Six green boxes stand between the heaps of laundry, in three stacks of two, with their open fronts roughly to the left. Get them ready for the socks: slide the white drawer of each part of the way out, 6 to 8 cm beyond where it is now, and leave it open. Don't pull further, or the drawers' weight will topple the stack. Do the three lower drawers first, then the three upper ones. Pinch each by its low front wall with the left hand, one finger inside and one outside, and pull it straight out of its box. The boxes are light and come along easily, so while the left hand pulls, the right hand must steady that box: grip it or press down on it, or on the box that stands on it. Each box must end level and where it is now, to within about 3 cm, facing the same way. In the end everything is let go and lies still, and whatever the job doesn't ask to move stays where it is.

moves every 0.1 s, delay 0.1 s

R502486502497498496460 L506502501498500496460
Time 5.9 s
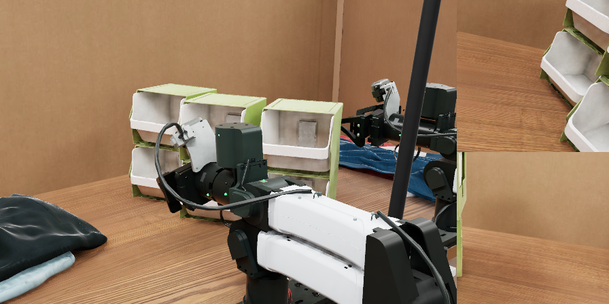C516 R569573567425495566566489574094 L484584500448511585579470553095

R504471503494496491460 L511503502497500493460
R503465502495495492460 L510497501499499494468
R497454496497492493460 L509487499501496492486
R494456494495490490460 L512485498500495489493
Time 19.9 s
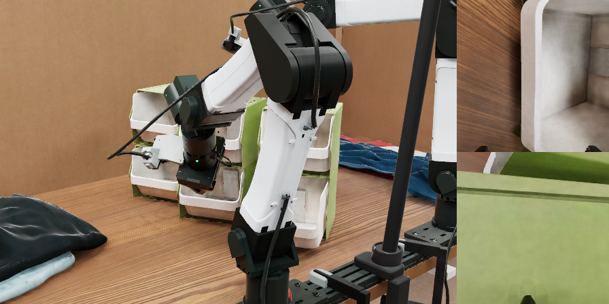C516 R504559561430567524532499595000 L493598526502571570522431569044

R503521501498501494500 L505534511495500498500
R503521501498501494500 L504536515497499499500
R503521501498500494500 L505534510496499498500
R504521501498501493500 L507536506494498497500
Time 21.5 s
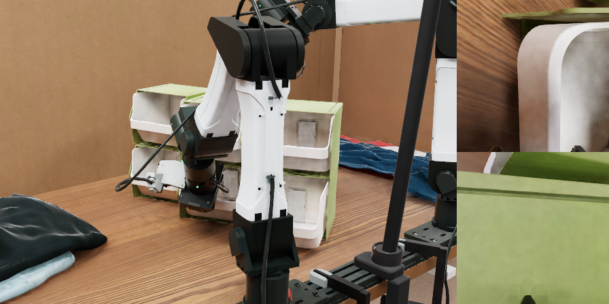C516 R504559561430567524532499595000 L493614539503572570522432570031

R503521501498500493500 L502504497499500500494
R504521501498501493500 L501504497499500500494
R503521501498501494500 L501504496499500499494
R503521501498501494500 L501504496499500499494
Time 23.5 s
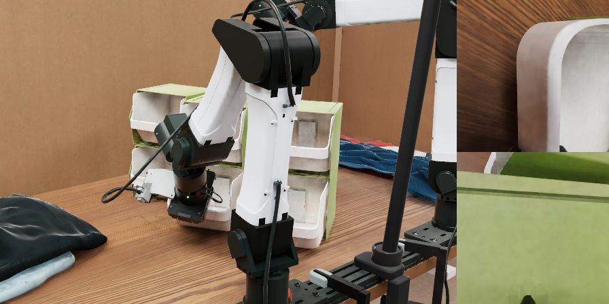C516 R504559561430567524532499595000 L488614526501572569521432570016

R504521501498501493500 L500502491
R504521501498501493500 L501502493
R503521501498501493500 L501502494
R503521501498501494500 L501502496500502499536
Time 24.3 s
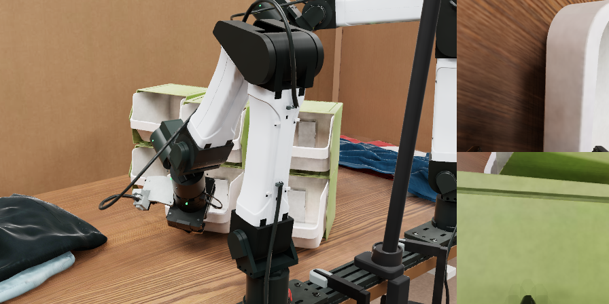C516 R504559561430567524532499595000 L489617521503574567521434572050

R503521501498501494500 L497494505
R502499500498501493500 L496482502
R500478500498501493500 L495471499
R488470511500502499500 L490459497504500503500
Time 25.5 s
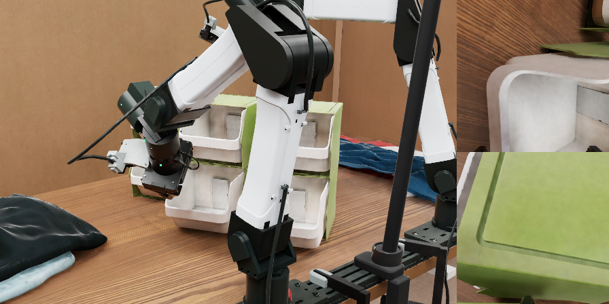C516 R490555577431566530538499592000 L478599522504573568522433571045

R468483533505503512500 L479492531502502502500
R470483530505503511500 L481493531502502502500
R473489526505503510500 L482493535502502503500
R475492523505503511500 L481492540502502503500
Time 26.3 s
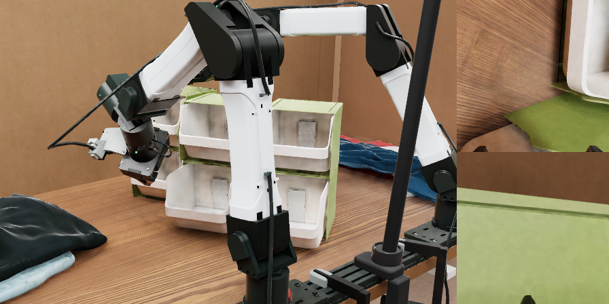C516 R477558591424554537543498590000 L466598540506573568526433570045

R497504503 L491496526
R499504502 L493497521
R501508501 L494497518
R503510501 L495497516
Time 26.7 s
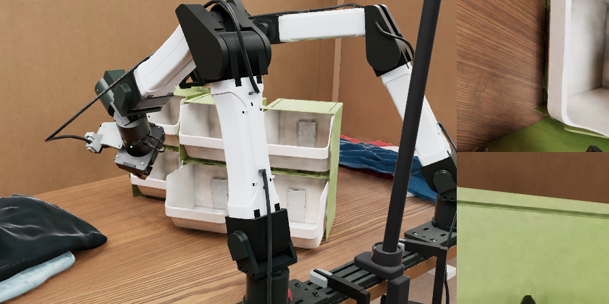C516 R476559591423551538543498590000 L463598547505573569528433569045

R503513500 L496498515500499501500
R503516500 L497498515
R503518500 L497498515
R504521500498501497500 L497497515
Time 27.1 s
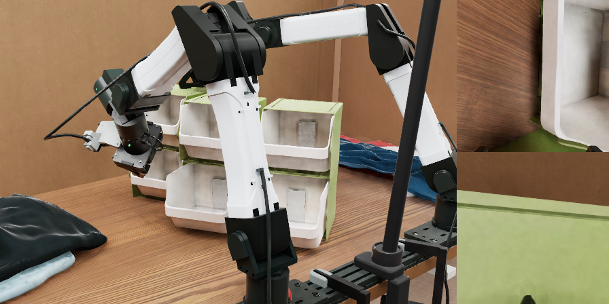C516 R476559591421548539544498590000 L462598550505573569528433569045

R504521500498501496500 L498497512
R504521500498501495500 L499498509
R503520500498501495500 L499498507
R503521500497501495500 L500498507
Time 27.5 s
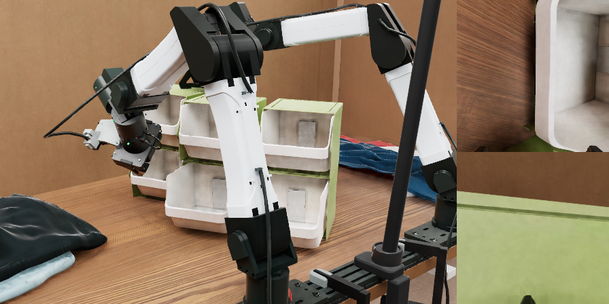C516 R476559591421547539543498590000 L461597551505572569529433568045

R503521500497501495500 L500498507
R503520500497501495500 L500498506
R503520500498501495500 L500499505
R503520500498501495500 L499499503
R503520500497501495500
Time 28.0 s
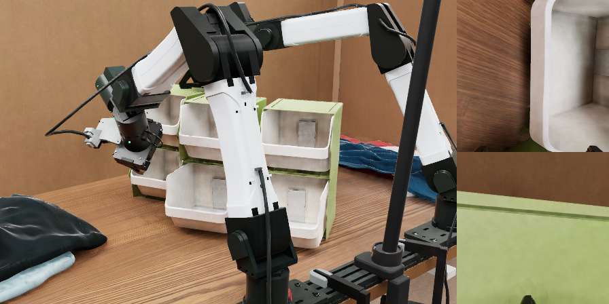C516 R476559591421547539543499590000 L461597553504573569528433569045

R503520500497501495500
R502520500498501495500
R502519500498501496500
R502522500498501495500 L501511510
R503524500497501495500 L501522520
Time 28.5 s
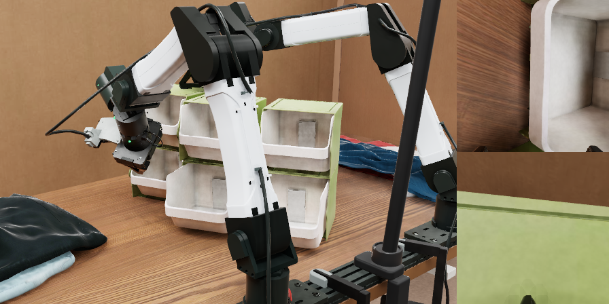C516 R476559591421547539543499590000 L461597554504573569528433569045

R503525500497501495500 L502523519501501500500
R503526500497500495500 L502526519
R503528500497501494500 L500525522
R503529500497501494500 L500521519
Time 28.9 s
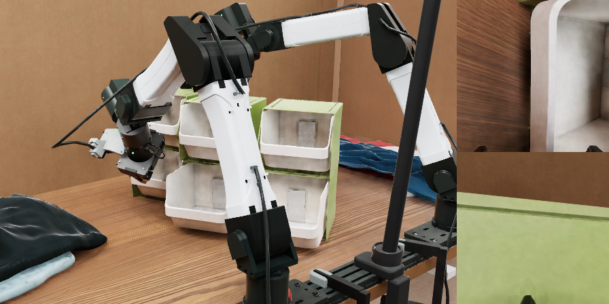C516 R476559591420546539544499590000 L461605560505572569529433568045

R503528501497501494500 L501521518
R503528500497501494500 L499518521
R502528500497501494500 L497512519
R503528500497501493500 L499511512
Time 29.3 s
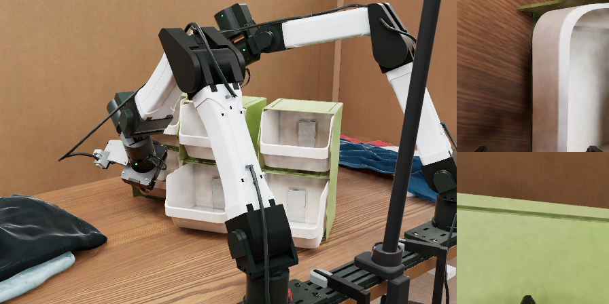C516 R476559591420545540544499590000 L462613567505573569529433568045

R503528500497501493500 L498504505501499501495
R502527500497500493500 L497499503502499502495
R502527500497500493500 L498498502502500501494
R502527500497501494500 L499499501501500501494
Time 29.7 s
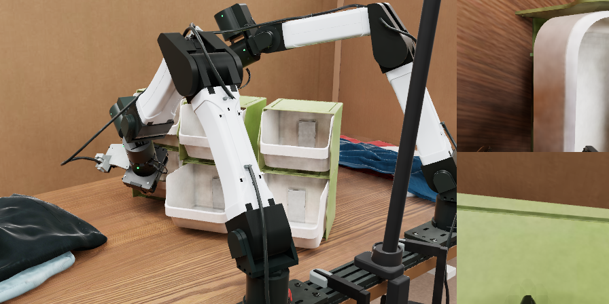C516 R476559591420545540544499590000 L462615569504572569529433569041

R502527500497501494500 L499500500501500501494
R502528500497501493500 L499499501501500501494
R503528500496501493500 L500500500500500500494
R502527500497500494500 L500501499500500500494
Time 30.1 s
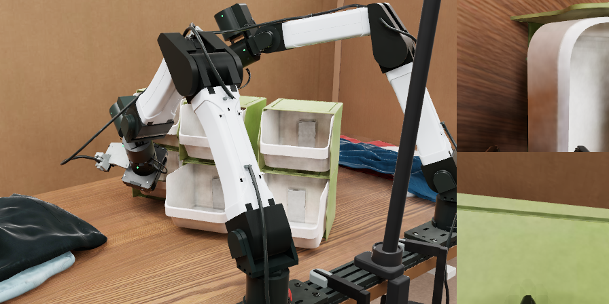C516 R476559591420545540544499590000 L462615570504572570529433568034

R502527500497500494500 L500501499500500500494
R502527500497501493500 L500501499500500500494
R503528500497501493500 L501501499500500500494
R502527501497501493500 L501501499500500500494
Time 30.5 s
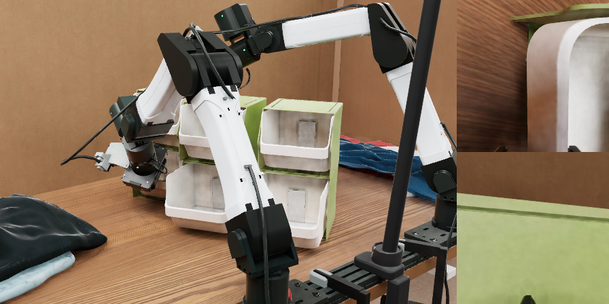C516 R476559591420545540544499590000 L462614570504572570529433568027

R502527500497501493500 L501502498499500500494
R502527500497501494500 L501502498499500499494
R502527500497501494500 L501502498499500500494
R502527500496500493500 L501502498499500500494
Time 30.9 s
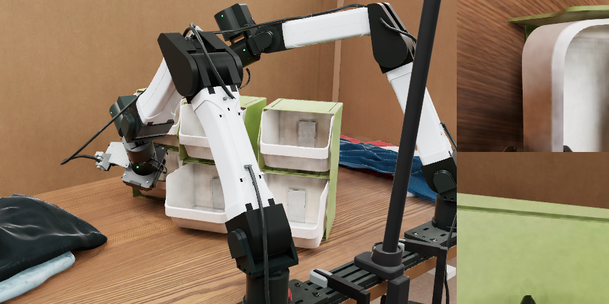C516 R476559591420545540544499590000 L462614570504571570530432567020

R502528500496500493500 L501502498499500500494
R502527500497501494500 L501502497499500499494
R502527501497501493500 L501502497499500499494
R502527501497501493500 L501502498499500500495
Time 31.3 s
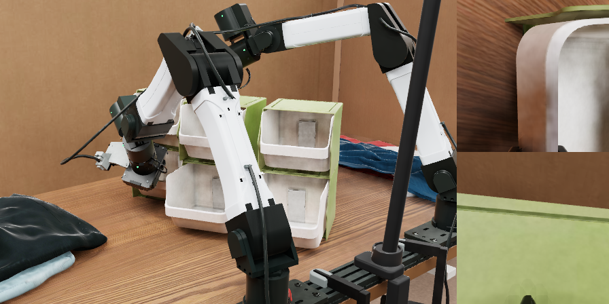C516 R476559591420545540544499590000 L462614570504571570530432567016

R502527500497501494500 L500502498499500500507
R502527500497501494500 L497503490
R502527500497501493500 L493502482
R502528500496500493500 L491503473
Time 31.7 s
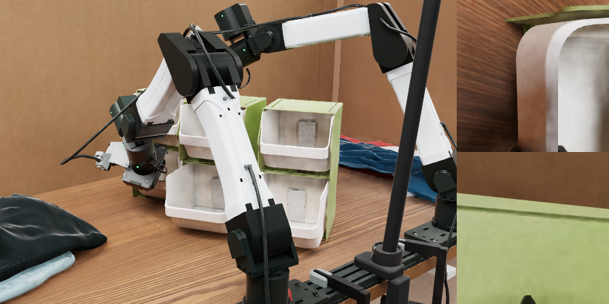C516 R476559591420545540544499590000 L461614569504571570529432567016

R502527500497500494500 L487503467
R502527500497501494500 L488503469
R502527501497501493500 L490503473
R503528501497501493500 L493503478
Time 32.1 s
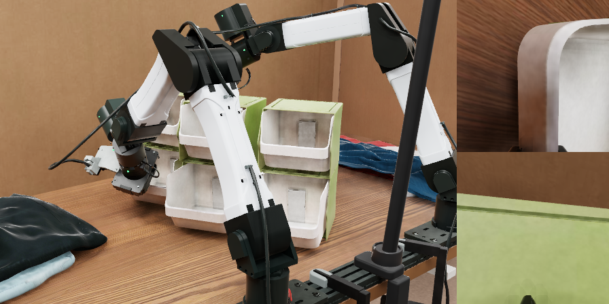C516 R476559591420545539544499590000 L457614561503572570529433568016

R502527500497501493500 L495503482
R502527500497501493500 L497502487
R502527500497501494500 L498502490
R502527500497501494500 L499502492
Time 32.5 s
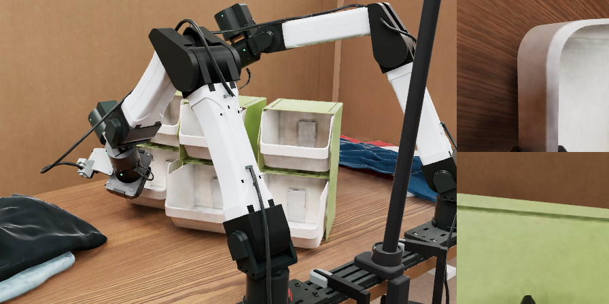C516 R476559591420545539544499590000 L455614557503572570529433568016

R502527500497501493500 L499502492
R502528500496501493500 L500502493
R502527500497500493500 L500502494
R502527500497500494500 L501502495500502499536
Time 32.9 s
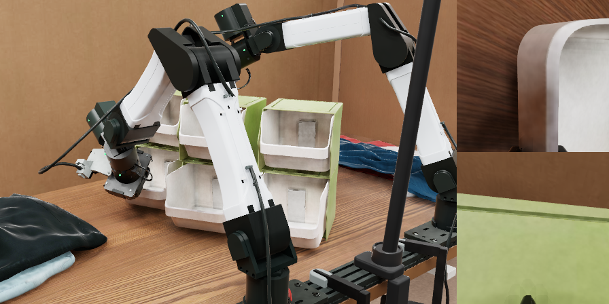C516 R476559591420545539544499590000 L455614556503572570529433568016

R502527500497501494500 L501502495500502499536
R502527500497501493500 L499498499502501500519
R503528501497501493500 L497494503503501501500
R502527500497501494500 L498494503
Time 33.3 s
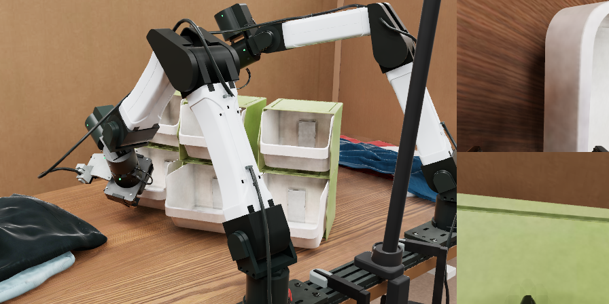C516 R476559591420545539544499590000 L456616554505573568528434569050

R502527500497501494500 L498495503
R502528500496501493500 L496484500
R502528500496500493500 L495473496
R502527500497501494500 L493459493501500502500
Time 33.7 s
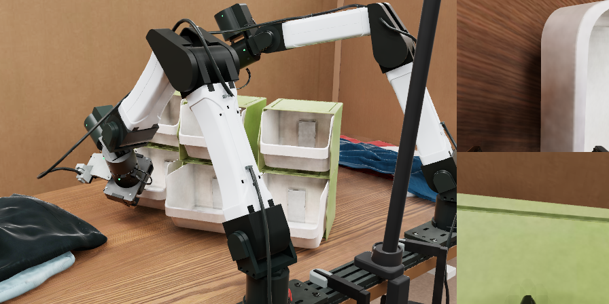C516 R476559591420545539544499590000 L456616553506573568528433569050

R502527500497501493500 L488443495504500506500
R502527501497501493500 L487447502506501507500
R502527500497501494500 L490445504507501507495
R502527500497501494500 L495448503505501506495
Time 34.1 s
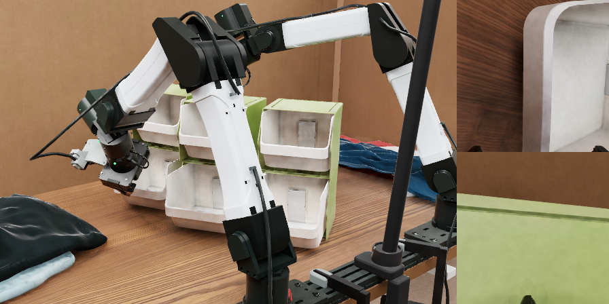C516 R476559591420545539544499590000 L455606549506574567528434570050

R502527500497501493500 L497447502504501505494
R502528500496501493500 L498440508505501507500
R502527500497500494500 L500437511505501507500
R502527500497500494500 L503441513505501507500
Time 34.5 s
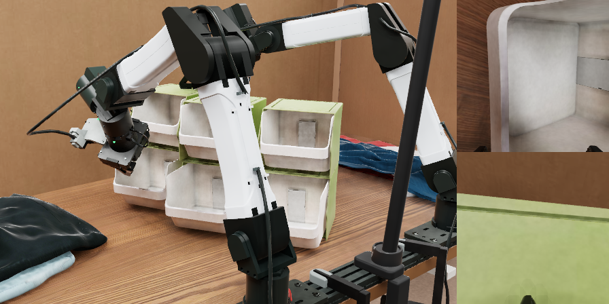C516 R476559591420545539544499590000 L455594548506573568530434569045

R502527500497501493500 L506443514505500507500
R503528500497501493500 L509448514504500507500
R502527501497501493500 L509452513503499506500
R502527500497501493500 L506456511503499505500
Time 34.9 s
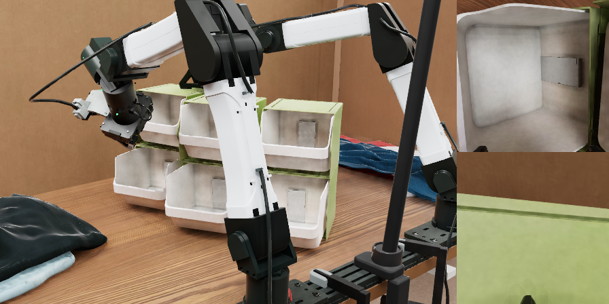C516 R476559591420545539544499590000 L457582551505572569534433567045

R502527500497501494500 L504461509503498505500
R502527500497501494500 L503466508503498504500
R502527500497501493500 L504469507502498504500
R502528500496501493500 L504471506502498503500
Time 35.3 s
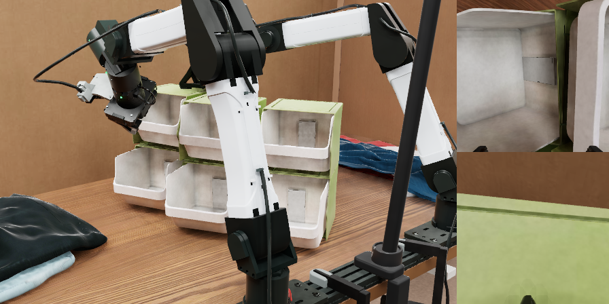C516 R476559591420545539544499590000 L458575553503572570535434566045

R502527500497501494500 L503472506502498503500
R502527500497500494500 L503474506502498503500
R502527500497500493500 L503474506503498503500
R502528500496501493500 L504476506502498503500
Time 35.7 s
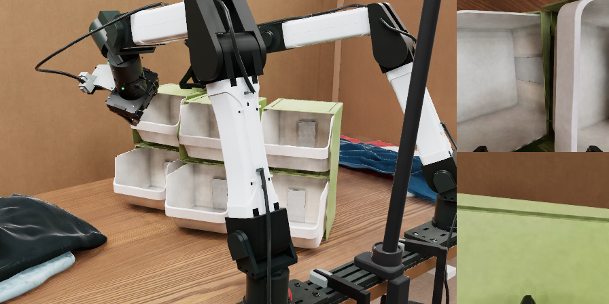C516 R476559591420545539544499590000 L459571554503571570536434566045

R502527501497501494500 L503479504502498503500
R502527501497501494500 L502480505502498503500
R502527500497501493500 L501483504502498502500
R502528500497501493500 L501482504502498502500
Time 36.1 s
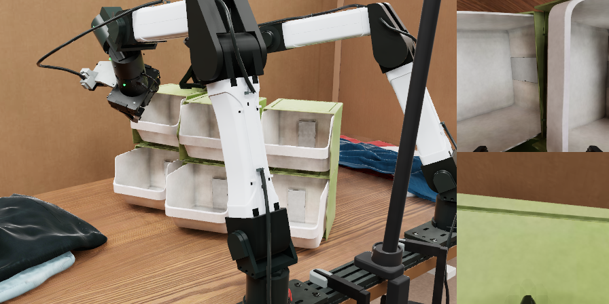C516 R476559591420545539544499590000 L459569554502571570536434566045

R502527500497501493500 L502484503502498502500
R502527500497500493500 L502484503502498502500
R502527500497500494500 L502487503502498502500
R502527500497501494500 L501489501
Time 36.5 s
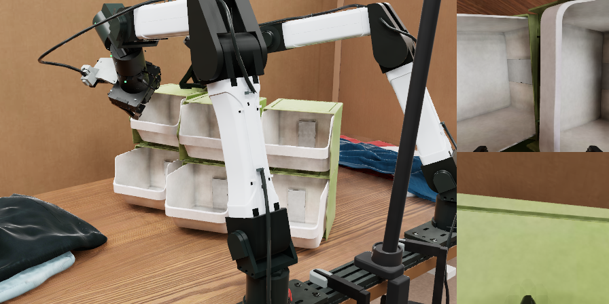C516 R476559591420545539544499590000 L460568555501571570536434566045

R502527500497501493500 L500492500
R503528501497501493500 L499496500
R502527500497501494500
R502527500497501494500
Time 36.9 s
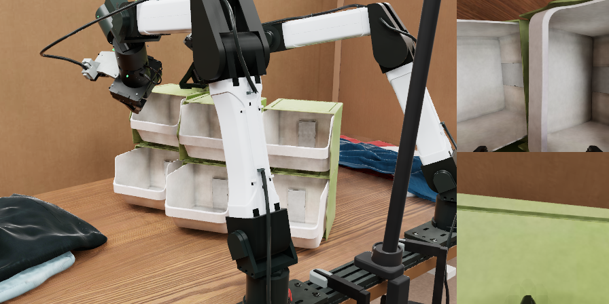C516 R476559591420545539544499590000 L460565555499570571536434565045

R502528500496501493500
R502528500496500493500 L500512511
R502527500497501494500 L501523521
R502527500497501493500 L501530523500500499500
R502527501497501493500 L501546524497499497500
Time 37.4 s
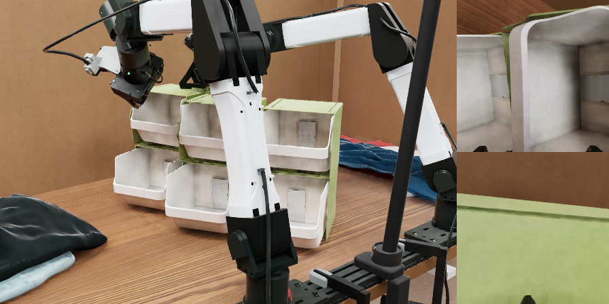C516 R476559591420545539544499590000 L460563559497566575540432561045

R502527500497501494500 L500559524494498496500
R502527500497500494500 L501560520493498495500
R502527500497501493500 L501560519492498494500
R502528500496501493500 L499555519493498495500
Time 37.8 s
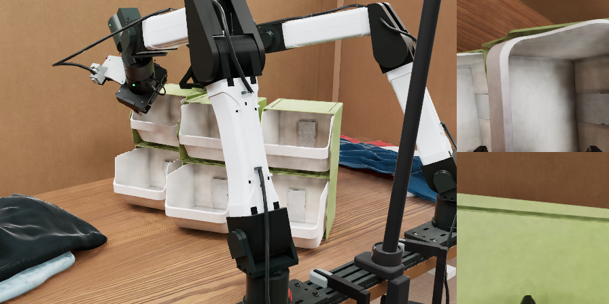C516 R476559591420545539544499590000 L460570568496564577540431560045

R502527500497501494500 L499548515493498496500
R502527500497501494500 L499540510494499496500
R502527500497501493500 L498527505496499497495
R502528500496501493500 L497520503497499498495
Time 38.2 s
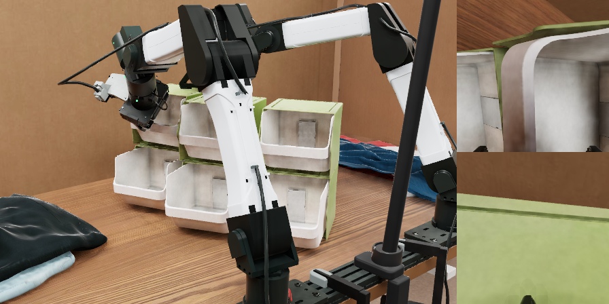C516 R476559591420545539544499590000 L461579573497567575538432562044

R502527500497501494500 L497519502497499498494
R502527500497500494500 L498519502497499498494
R502527500497501493500 L498519502497500498494
R502528500497501493500 L498520502496500498494
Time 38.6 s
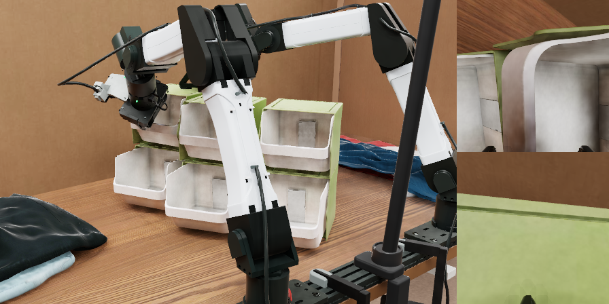C516 R476559591420545539544499590000 L460579573497566575537431563037

R502527500497501494500 L499518501497500498494
R502527500497501493500 L499511501498500499494
R502527500497501493500 L500503500499500500494
R502527500497500493500 L500500500500500500494
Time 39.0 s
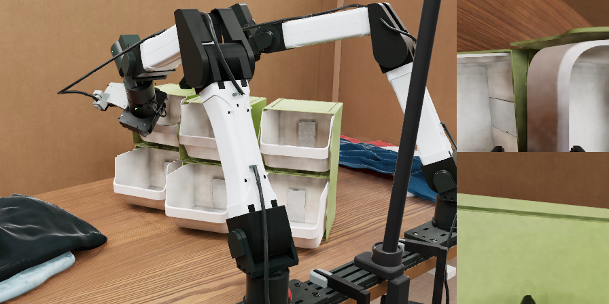C516 R476559591420545539544499590000 L460583573498569573536433565030

R502527500497500494500 L500500500500500500494
R502527500497501494500 L500500500500500500494
R502527500497501493500 L500500500500500500494
R503528500496501493500 L500500500500500500494
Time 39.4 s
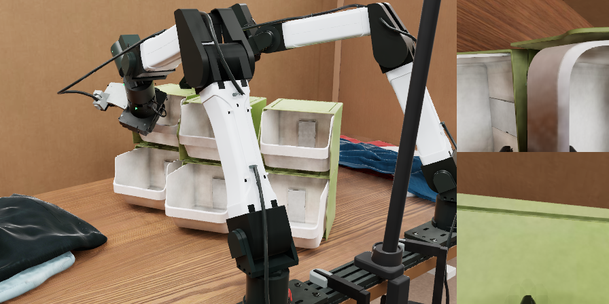C516 R476559591420545539544499590000 L460583573498569573536433565023

R502527500497501494500 L500501499500500500494
R502527500497501494500 L500501499500500500494
R502527500497501493500 L500502499499500500494
R502528500496500493500 L500502498499500500494
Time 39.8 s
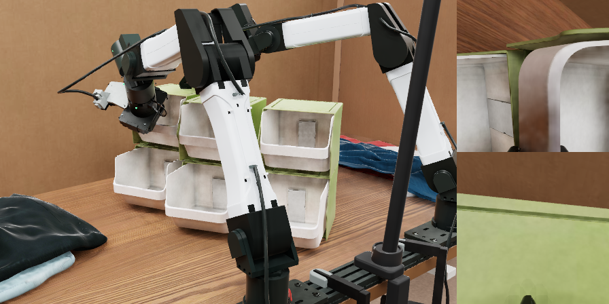C516 R476559591420545539544499590000 L460583574498568573536432564017

R502527500497501494500 L499502498499500500494
R502527500497501493500 L500502498499500500495
R502527501497501493500 L500502499499500500495
R502527500497501494500 L496502491499500500507
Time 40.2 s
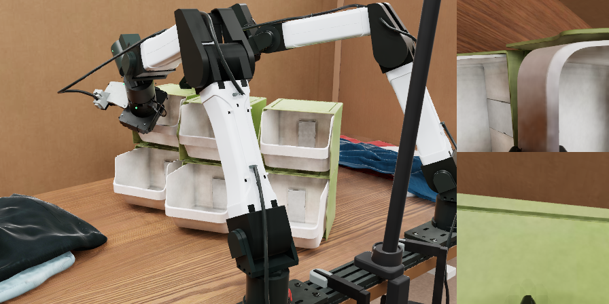C516 R476559591420545539544499590000 L460583574498568573536432564016

R502527500497501494500 L491502484
R502527500497501493500 L487502475
R502528500496501493500 L481502465
R502527500497501494500 L480502463
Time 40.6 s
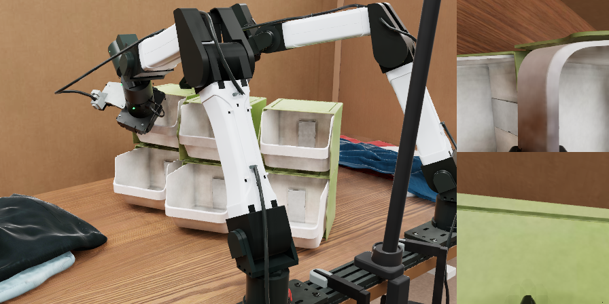C516 R476559591420545539543499590000 L458583571498568573537432564016

R502527500497501494500 L483502466
R502527500497501493500 L488502473
R502528500497501493500 L491502478
R502527500497501494500 L493502483
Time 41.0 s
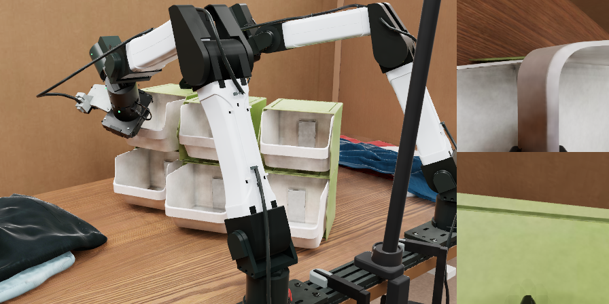C516 R476559591420545539543499590000 L453583563498568573537432564016

R502527500497501493500 L495502485
R502527500497501493500 L496502487
R502527500497501494500 L497502488
R502527500497501493500 L498502489
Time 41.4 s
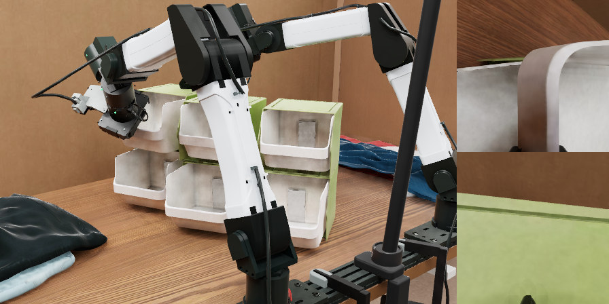C516 R476559591420545539543499590000 L452583562499568573537432564016

R502527500497501493500 L498502489
R502527500497501494500 L498502490
R502527500497501494500 L498502490
R502527500497501493500 L499502492
R502528500497501493500 L501502496
